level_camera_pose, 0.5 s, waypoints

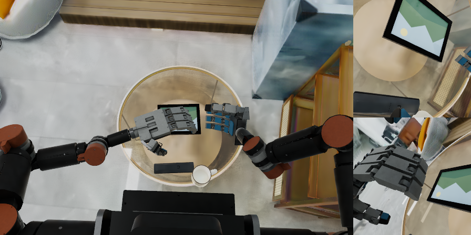R 119 1035 428, -99 -2 14, 1 -100 -1, 138, tips -101 -34 149, -161 -196 130, -132 -215 128, -105 -236 123. L -31 1090 331, 16 99 -2, 63 -9 77, 118, tips -104 43 145, -142 182 139, -112 197 138, -81 211 137. Camera 1236, -1 93 37, 100 1 0
R530759357401498514501400499138t500500500i500500500m500500500r500500500 L492773333516599498563491577118t500500500i500500500m500500500r500500500

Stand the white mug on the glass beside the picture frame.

R530759357401499515501400499142t500499500 L497775322508585552593475527119t501499500i499501500
